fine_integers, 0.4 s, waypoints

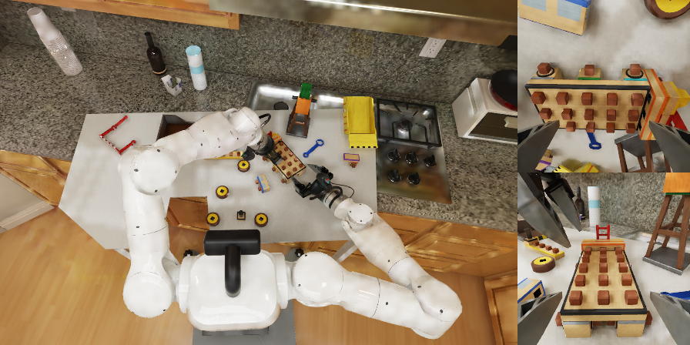R 425 -240 92, 79 54 -28, 56 -83 0, 86. L 499 -134 128, 25 -39 -89, 83 56 -1, 86. Camera -117 -39 1085, 48 -3 -88, -3 -100 2
42533,-24044,9169,-21601,-6620,-16264,8567,49864,-13381,12783,12642,23907,-3183,8583

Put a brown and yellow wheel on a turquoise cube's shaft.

42535,-24050,9169,-21608,-6611,-16265,8660,50388,-11271,14378,12614,23869,-3137,8658
